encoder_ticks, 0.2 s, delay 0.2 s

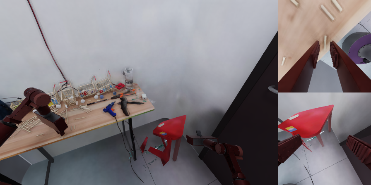R joints 117 -77 -86 -77 16 51 -7, 644 -402 -164, 68 -1 -73, -1 -100 0, 92. L joints 30 62 -56 -86 -48 113 -4, 550 464 31, 1 -1 -100, -44 -90 0, 20. Base. Camera 138 -3 647, 79 1 -61, 1 -100 -1
3384,1169,1065,1177,2233,2627,1967,92,2394,2749,1409,1068,1506,3332,2004,20,0,0,2048

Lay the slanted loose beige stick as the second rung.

3384,1169,1065,1177,2233,2627,1967,92,2412,2746,1417,1072,1509,3306,2030,21,0,0,2048
